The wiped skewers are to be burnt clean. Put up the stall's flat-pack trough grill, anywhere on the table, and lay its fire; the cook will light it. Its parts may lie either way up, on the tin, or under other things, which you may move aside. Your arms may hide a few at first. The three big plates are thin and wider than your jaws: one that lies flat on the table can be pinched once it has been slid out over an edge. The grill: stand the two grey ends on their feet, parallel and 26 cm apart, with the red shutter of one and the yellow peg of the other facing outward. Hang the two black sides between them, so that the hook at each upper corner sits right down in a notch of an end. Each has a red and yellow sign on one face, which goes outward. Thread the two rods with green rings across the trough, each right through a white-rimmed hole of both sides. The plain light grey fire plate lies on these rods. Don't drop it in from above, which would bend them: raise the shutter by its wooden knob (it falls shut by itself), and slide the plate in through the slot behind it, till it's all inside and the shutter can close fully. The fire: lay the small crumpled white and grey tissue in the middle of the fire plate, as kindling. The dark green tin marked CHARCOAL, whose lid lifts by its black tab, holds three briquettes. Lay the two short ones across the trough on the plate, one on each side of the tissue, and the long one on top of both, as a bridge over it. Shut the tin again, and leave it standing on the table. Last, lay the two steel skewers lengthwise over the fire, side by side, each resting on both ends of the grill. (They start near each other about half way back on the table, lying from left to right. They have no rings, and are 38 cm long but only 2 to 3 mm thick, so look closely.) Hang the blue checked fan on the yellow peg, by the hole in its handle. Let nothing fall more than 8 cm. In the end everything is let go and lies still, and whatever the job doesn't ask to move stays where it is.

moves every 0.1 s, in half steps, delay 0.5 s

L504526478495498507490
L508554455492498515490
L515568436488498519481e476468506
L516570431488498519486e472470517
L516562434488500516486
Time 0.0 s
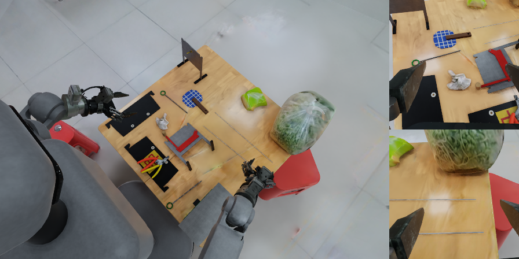C568 R574746310550558564579500439089e493698181 L439708364573558537546498411088e336668260

L516552446489500512492
L513540461492500510491e489496521
L512532465494500508494e486494526
L508534464494500511490
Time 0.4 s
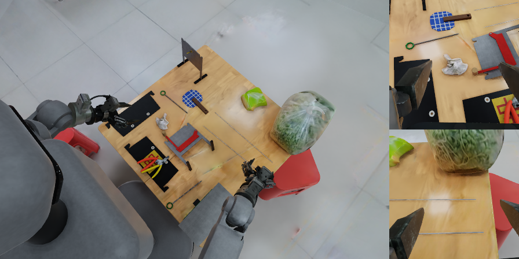C568 R574746310550558564579500439089e493698181 L440719357564568536550499413073e334665260

L508536464492500510493
L508538461492502510492e460472596
L505542461494500511495
L505542461494502511490
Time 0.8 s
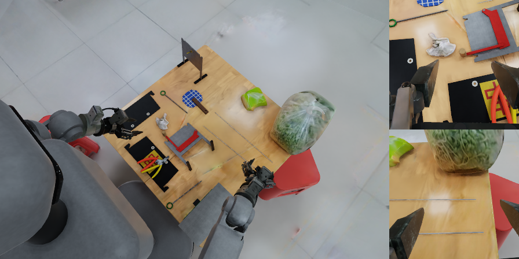C568 R574746310550558564579500439089e493698181 L442729347557576532551498414060e332663264

L509536465492500510492e491496589
L506538468494500511494e498500596
L508540464494502511500
L508540464494500511500
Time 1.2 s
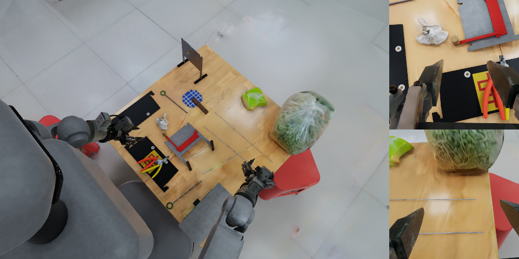C568 R574746310550558564579500439089e493698181 L443736341551581530552498415050e326659278

L507538466494500511500e519520566
L506536468495500510500e519520560
L507536472495500510500
L507540466492500510500
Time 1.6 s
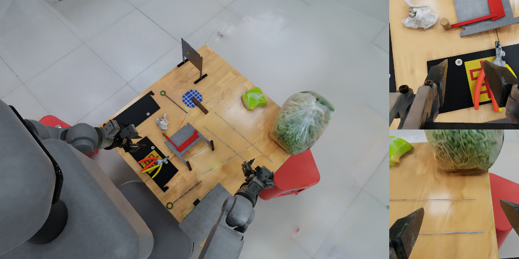C568 R574746310550558564579500439089e493698181 L444744335545585526553498415041e324659295

L507540466494500511500
L506540468494500511500e532530541
L506536471495500510500
L506540471495500510500
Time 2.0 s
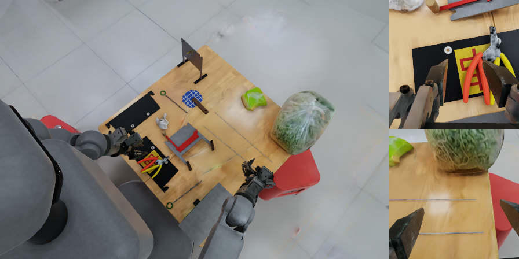C568 R574746310550558564579500439089e493698181 L445751328538589523554499416041e328664306

L509546459492498512500e544540528
L506538471494498511500e540532529
L508526479498500507500
L502514490
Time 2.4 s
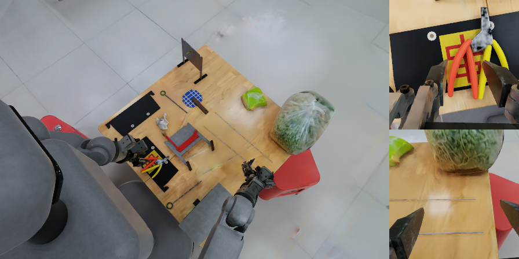C568 R574746310550558564579500439089e493698181 L446758322531593519555499416041e334670313

L500506494e505500512
Le503496516
hold
hold
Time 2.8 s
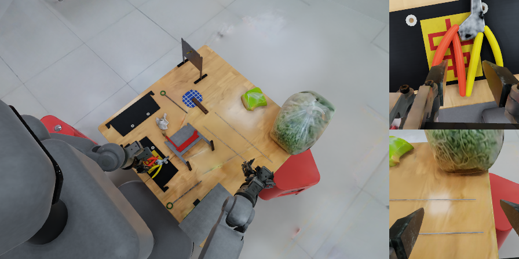C568 R574746310550558564579500439089e493698181 L447765316525596516556499417041e341676316

hold
L500508500
L500512500
L501512499e511492539
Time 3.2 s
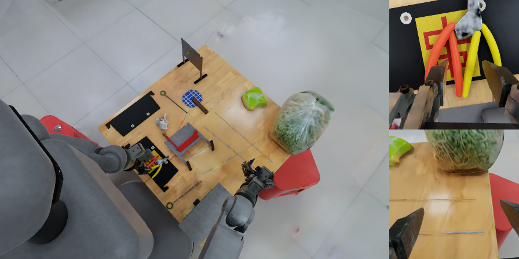C568 R574746310550558564579500439089e493698181 L448767315523596516556500417041e342678317

L501510499e514488549
L501510504
L501510499
L501512499e513492532
L500500500
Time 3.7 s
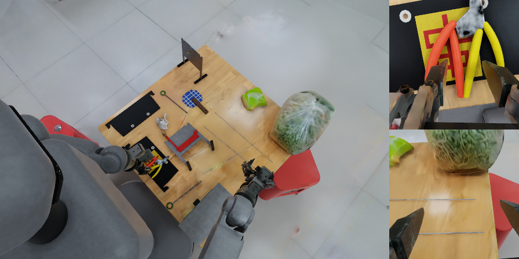C568 R574746310550558564579500439089e493698181 L448768314523596516556500417041e343678318

L500500500500500500500
L501498499
hold
hold
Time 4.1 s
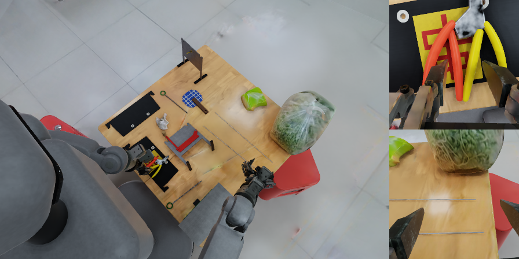C568 R574746310550558564579500439089e493698181 L448770315524596516556500417041e345677324

Le495504486
L504496499500500497519
L507494502502500496519e507490529
L508494506503502497514e513486542
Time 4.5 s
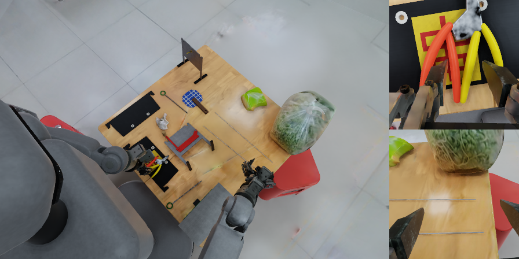C568 R574746310550558564579500439089e493698181 L449770315524596516557500417041e346676327

L511494509504504496513
L514496506503502494510
L511496506503502494507
L512498508503502494514e509490525
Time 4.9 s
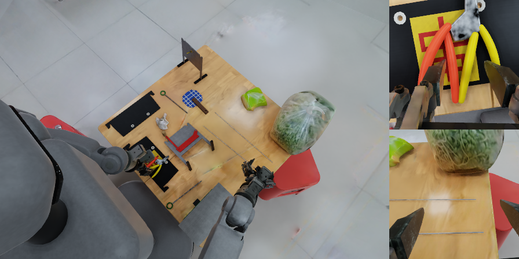C568 R574746310550558564579500439089e493698181 L449769314525596516557499418051e346676326

L510500508503502494513e510488529
L510502508504504496509
L510502508503504497510
L510502508502502496508
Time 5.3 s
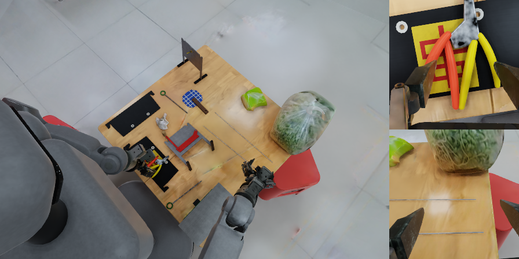C568 R574746310550558564579500439089e493698181 L451769316528594518556500417067e348675332

L511500509503502494506
L508502509504502496500
L510504508503502494500e508496515
L510504508e508494515
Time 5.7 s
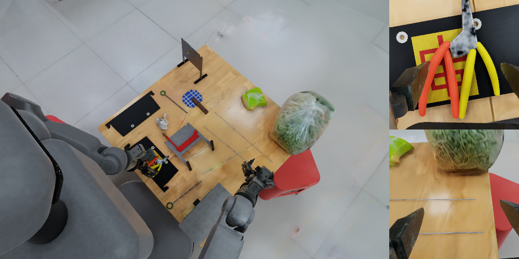C568 R574746310550558564579500439089e493698181 L453768317531593520554499416081e349673335

L504508507
L503510503501502499500
L503512500
L501514501
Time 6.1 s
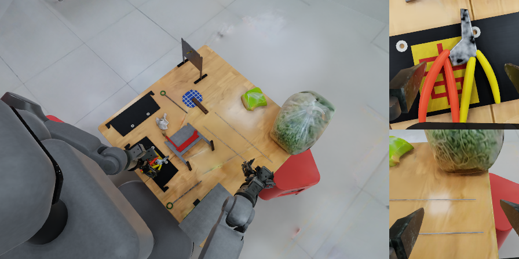C568 R574746310550558564579500439089e493698181 L456768318535591521554499416087e349673336

L503514500
L501512501
L503512500
L501512501
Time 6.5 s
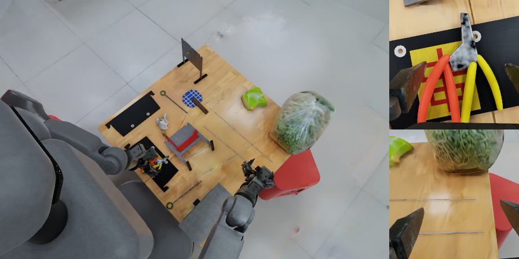C568 R574746310550558564579500439089e493698181 L456770319537591521553499415087e350673337

L501510501
L501504501
hold
hold
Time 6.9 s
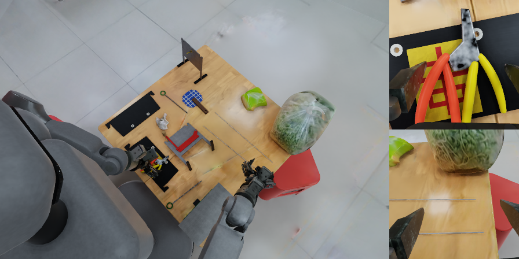C568 R574746310550558564579500439089e493698181 L456772319537591521553499415087e350673337

hold
L503500500501500499494
L501500499501500499494
L499502499500500500487
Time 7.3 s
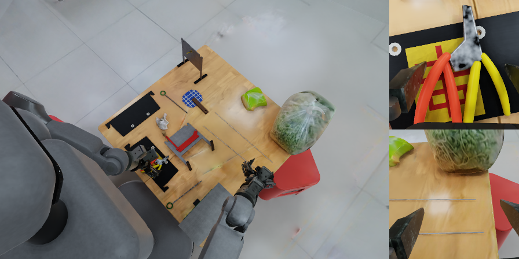C568 R574746310550558564579500439089e493698181 L456774319537591521553499415087e351674337

L499502499500500500487
L499502499500500500487
L499500499500500500487
L499500499500500500487
L499500499500500500494
L499500499499500501494
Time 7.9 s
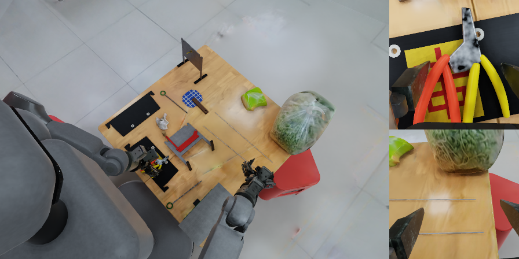C568 R574746310550558564579500439089e493698181 L457774319537590522553499415077e351674336

L499486499499500501494
L500470500500500500504
L503460503501500499504
L504458502501500499504
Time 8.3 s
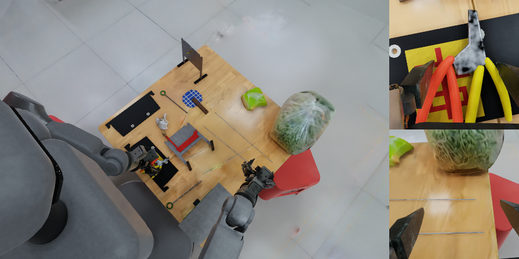C568 R574746310550558564579500439089e493698181 L457774319537590522553499415071e351674336

L504472502500500500504
L504488502500500500504
L503496506501500499504
L504496507501500499504
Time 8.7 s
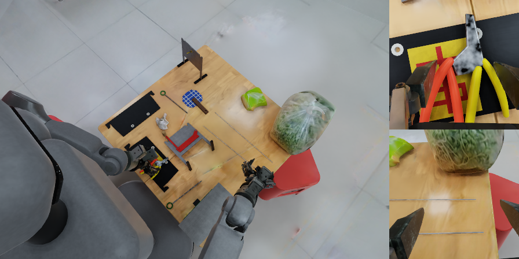C568 R574746310550558564579500439089e493698181 L456771319536591522553499415065e350673337

L503496506501500499504
L501496504500500500504
L503496503500500500504
L503498503501500499504
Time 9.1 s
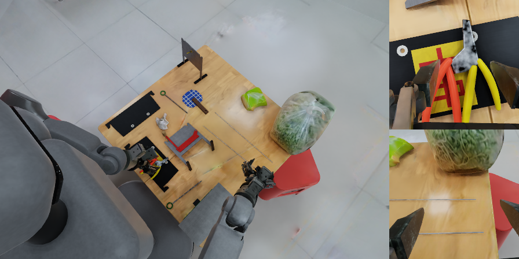C568 R574746310550558564579500439089e493698181 L456767318536591521553499415058e350672337

L501498501501500499504
L499500499500500500504
L499502499499500501504
L499502499499500501504
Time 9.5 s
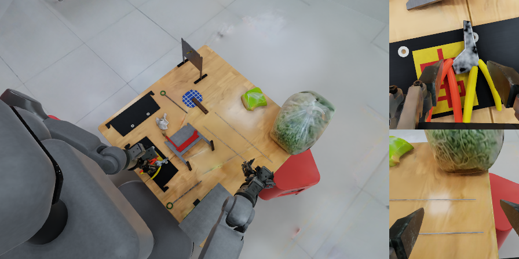C568 R574746310550558564579500439089e493698181 L456767319536591521552499415050e349672338

L501500501500500500504
L501498501501500499504
L501498501501500499504
L499500499500500500504
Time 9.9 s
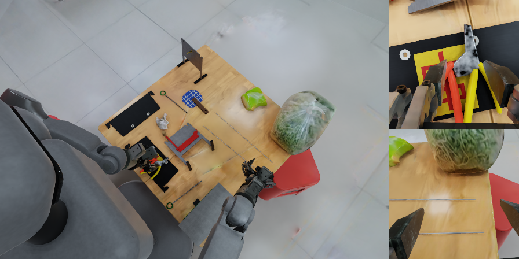C568 R574746310550558564579500439089e493698181 L457766319537590522553499415044e349672338

L499502499499500501504
L499502499499500501504
L501500501500500500504
L503498503501500499504
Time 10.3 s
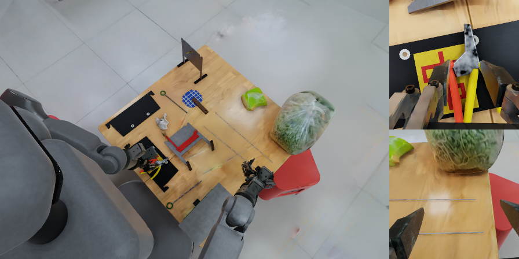C568 R574746310550558564579500439089e493698181 L457766319537590522552499415035e349672338

L503498503501500499504
L500500500500500500504
L499500499500500500504
L499500499500500500504
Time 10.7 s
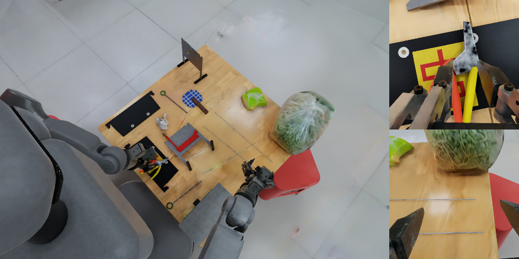C568 R574746310550558564579500439089e493698181 L456766319536591521552499415028e349672338

L499500499500500500504
L499500499500500500504
L499500499500500500504
L500500500500500500504
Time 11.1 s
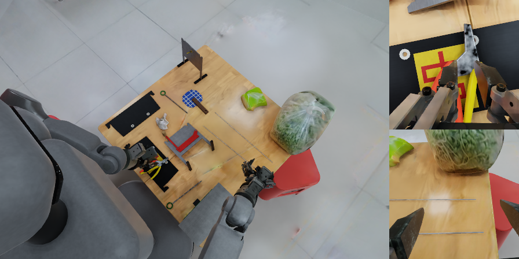C568 R574746310550558564579500439089e493698181 L457766319537590522552499415020e349672338

L500500500500500500504
L500500500500500500504
L500500500500500500504
L500500500500500500504
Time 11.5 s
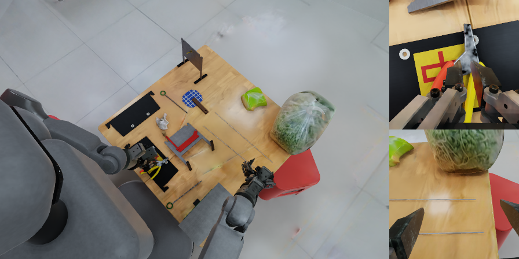C568 R574746310550558564579500439089e493698181 L457766319537590522552499415012e349672338

L500500500500500500504
L500500500500500500504
L500500500500500500504
hold
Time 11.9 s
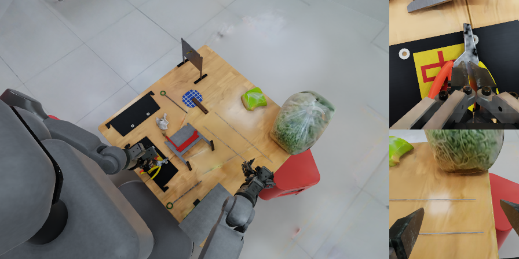C568 R574746310550558564579500439089e493698181 L457766319537590522552499415005e349672338

R468502513497488500492 L507490534503498494514
R435504526492476500492 L516480569506498489507
R407506538489466499485 L524470602512496486507
R397502544489462499489e559474485 L527468613515496484500
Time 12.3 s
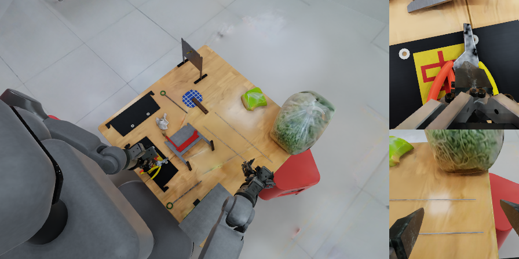C568 R574746310550558564579500439089e494698181 L457766319537590522552499415000e349671338

R396502543489462499485e567472491 L526468619514496482507
R396502543489460497490 L524470619512496484505e485466511
R391502544489460499486 L525468620515494484508e487476506
R394502544489462499490 L521470619515494484505
R397500544490462498486e592466536 L521472619514496485508
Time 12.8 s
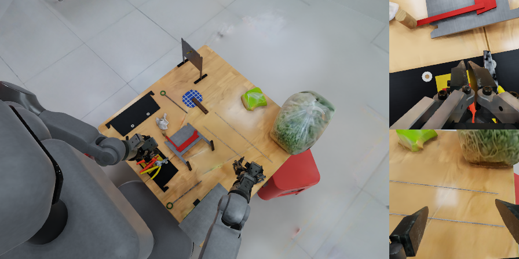C568 R561747315538562569588498453077e498696179 L460762332544586527554499416007e347665342

R394502544489460497490e622446549 L522468623514494485505
R404504540488460495486 L523466622514494482508
R407504540489462497490 L524468619514494482505e500504497
R422506533490468495493e581450578 L518472613512496486506e500512494
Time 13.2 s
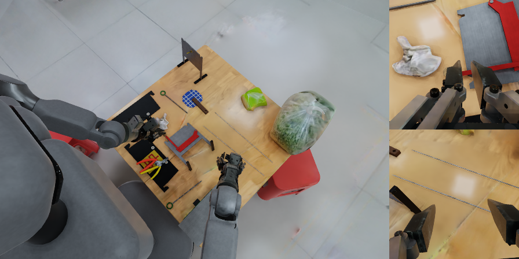C568 R539748323519568571598494479061e510691181 L466755355553577535556499417015e345659345

R433508528492472497500e567456574 L516476601511496488500
R452508522493478495500 L513480583509494489500
R462508521494484497500 L511484566508496490500
R452512522494482500500 L511484557506498492500
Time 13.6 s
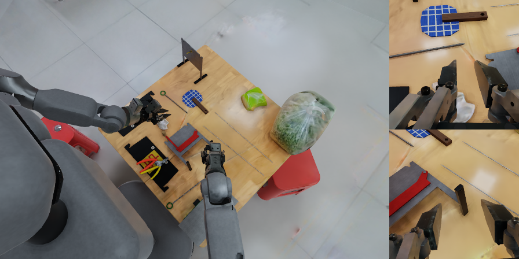C568 R518749332500573568600494506046e528684190 L471749377561566543558500419023e345655347

R444514524494478500500 L511486560507496493500
R449512521493480498500e524474565 L514482563506496492500
R459510518494484497500e524472562 L515482565506498489500
R458510522494482497500 L511482563508496490500
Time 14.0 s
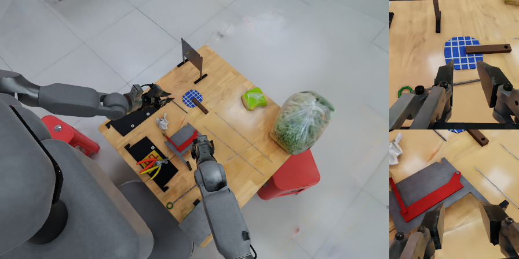C568 R505751337490577563597494523042e539677204 L474744395565558549560500420028e346657347

R445516523494478500500 L508488554506496495500
R448514523496480498500 L511484557506498492500
R459512521496484498500e512466570 L515478570508498490500e516528494
R449512521494482500500e511458584 L509482564506496492500e517528492
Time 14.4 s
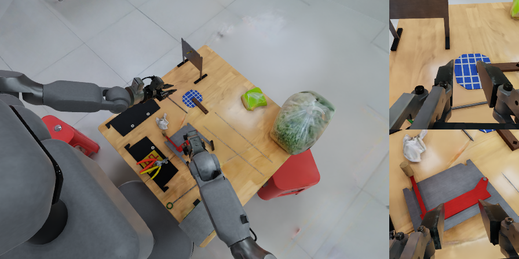C568 R495753341482580558593495536042e542674215 L477741405568552552561500421028e348659347

R448514528493476495500 L506486554505496493500
R439516528492474497500 L509484564508496490500
R443516527493478498500 L516476580508496488500
R459512521496484498500e489466572 L513478580509496489500
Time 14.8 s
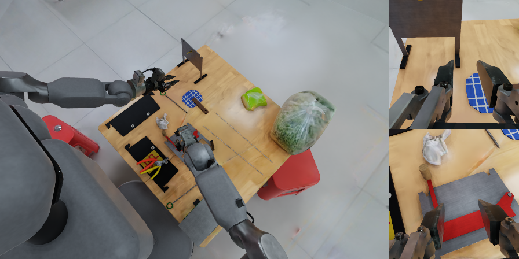C568 R484756344474582552588497548042e543671227 L479738416570545555562500421028e350662348

R472510514499488499500e495460561 L510478577508496490500
R494506508499494496500 L508488554505496493500
R501504501 L505488544503496494500e521520497
L503494521
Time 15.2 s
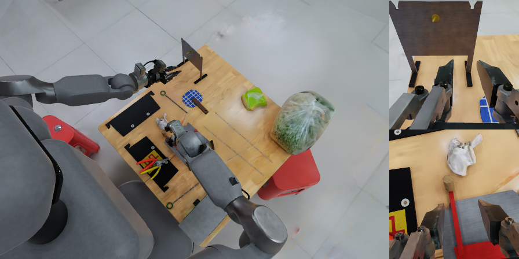C568 R472759349467584543579500562042e543666242 L482734428572538558563499422028e354666347

Re502484511 L499498511
Re502484511
hold
hold
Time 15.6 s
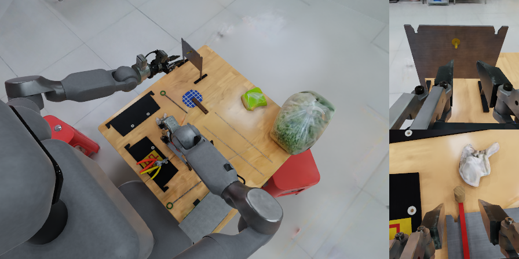C568 R467760351465585539575500567042e541661252 L484731439573532561564499423028e359670348

hold
hold
hold
hold
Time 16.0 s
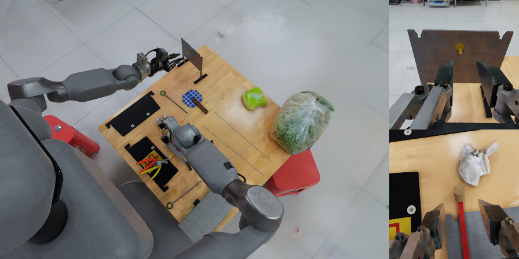C568 R468760351465585539575500567042e542659253 L485730442573530561565499424028e361672348

hold
hold
R494518508
R486534515
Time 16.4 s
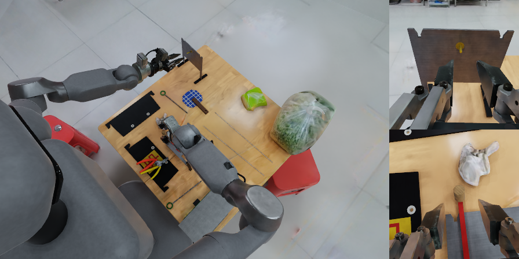C568 R467760351465585539575500566042e541659253 L484730442573531561565498424028e361672348

R487528506
R487528504e486496523
R488528508e484494528
R492530510
R497518506
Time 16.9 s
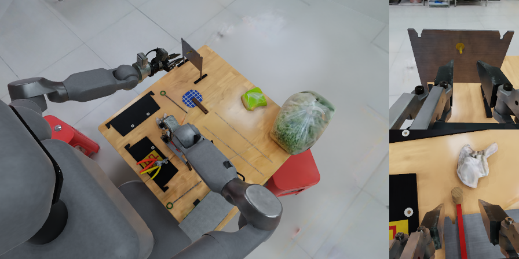C568 R467762353465585540575500566042e541659254 L485730442573531561565498424028e361672348

R494516503
R493516501
R491516502
R491516502e491500514
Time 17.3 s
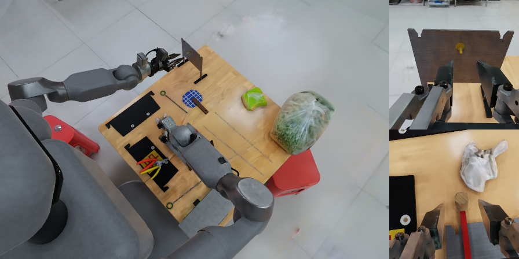C568 R464767355465585539575500566042e537660259 L485730442573531561565498424028e361672348

R491516502e491500514
R497516503
R498510504
R497506500500498500460
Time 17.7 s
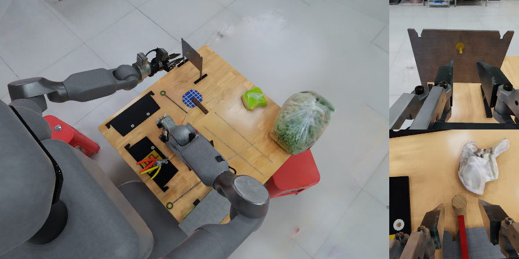C568 R464770356465585539575500566042e535661260 L485730442573531561565498424028e361672348

R497504497500498500460
R499504496500500500469
R499502499500500500484
R499502499500500500484
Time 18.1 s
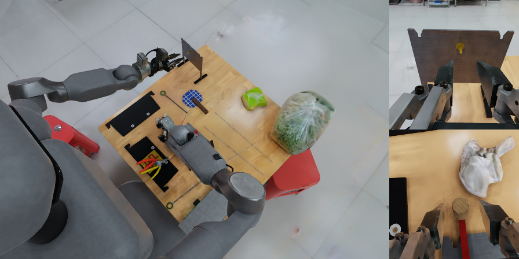C568 R463773357465585539575500566042e534661262 L485730442573531561565498424028e361672348

R500502497500500500484
hold
hold
hold
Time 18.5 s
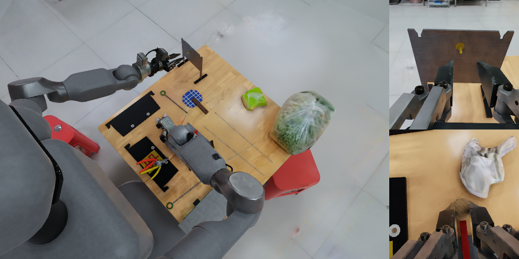C568 R462773357465585539574500567017e533662262 L485730442573531561565498424028e361672348

hold
R501476499510510508490
R501452499519522515490
R500436497523526520490
R496432498524524521490
R496432496523526522490
R499434493521526524490
R500436492521526524490
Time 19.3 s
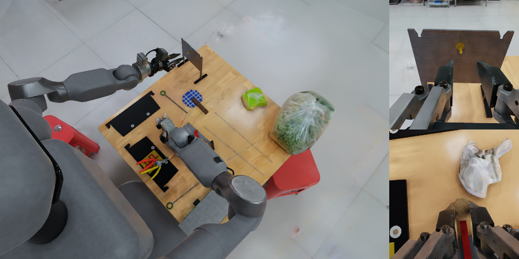C568 R463771357465582545578499563017e535663258 L485730442573531561565498424028e361672348

R503438489520526525490e501532418
R508440485518524526490e497532416
R512442484520526528490
R515446481517526528490
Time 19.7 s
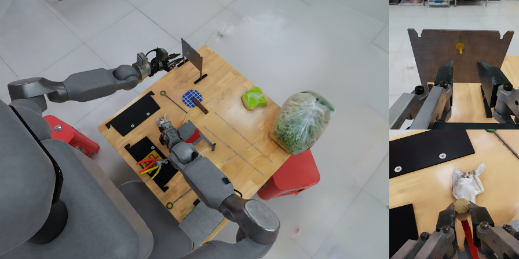C568 R464759357465568564588501547017e541668243 L485730442573531561565498424028e361672348

R515448478515524529490
R518448478515524529490
R523454474514524530490
R523458471514522530490
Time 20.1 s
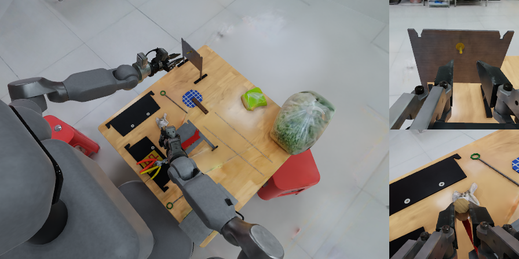C568 R465748355467554577594509533017e542673229 L485730442573531561565498424028e361672348

R524460473513522532490
R526464469511520533490
R530466465511520533490
R535470461510520532490e481504434
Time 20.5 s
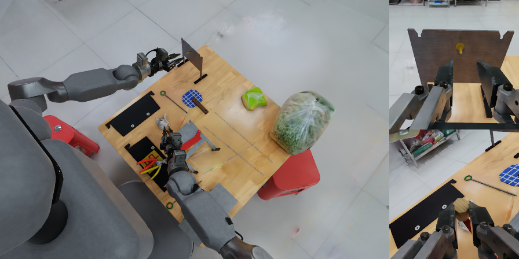C568 R470737350475536590595527516017e540677214 L485730442573531561565498424028e361672348

R536474459508518533490e478504434
R538478458508518536490
R540480458508518536490
R542484457508516536490
